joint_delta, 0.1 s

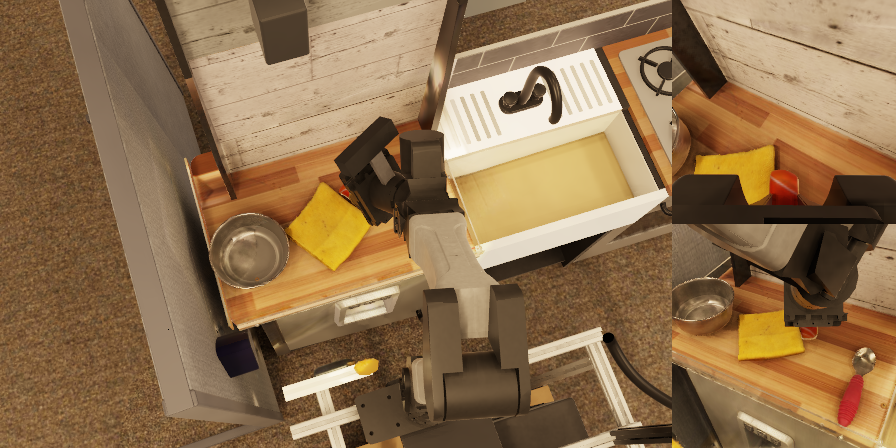R joints -13 83 35 -3 -32 -30, 319 -2 39, 64 39 -66, 49 -87 -5, 21. Camera -32 150 1088, 29 -9 -95, -30 -95 0

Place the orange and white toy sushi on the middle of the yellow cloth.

R512457526445506510492
